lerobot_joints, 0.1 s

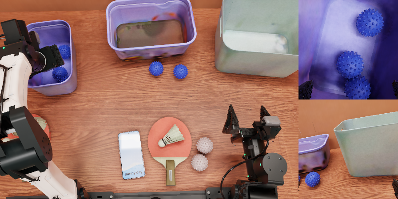R joints -7 1 0 -1 -8 9, 242 -258 183, 100 0 -3, -1 -99 -16, 93. L joints 16 110 88 -45 5 -6, 443 361 127, 41 2 -91, 34 -93 13, 81. Camera 20 34 893, 35 -1 -94, -3 -100 0
{"right_j1.pos": -6.8, "right_j2.pos": 0.9, "right_j3.pos": -0.3, "right_j4.pos": -1.3, "right_j5.pos": -8.0, "right_j6.pos": 8.8, "right_grip.pos": 99, "left_j1.pos": 16.3, "left_j2.pos": 110.0, "left_j3.pos": 88.4, "left_j4.pos": -44.5, "left_j5.pos": 5.1, "left_j6.pos": -6.2, "left_grip.pos": 87}

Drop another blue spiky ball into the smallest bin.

{"right_j1.pos": -6.8, "right_j2.pos": 0.9, "right_j3.pos": -0.3, "right_j4.pos": -1.3, "right_j5.pos": -8.0, "right_j6.pos": 8.8, "right_grip.pos": 99, "left_j1.pos": 14.0, "left_j2.pos": 100.6, "left_j3.pos": 84.4, "left_j4.pos": -43.4, "left_j5.pos": 7.9, "left_j6.pos": -4.4, "left_grip.pos": 88}
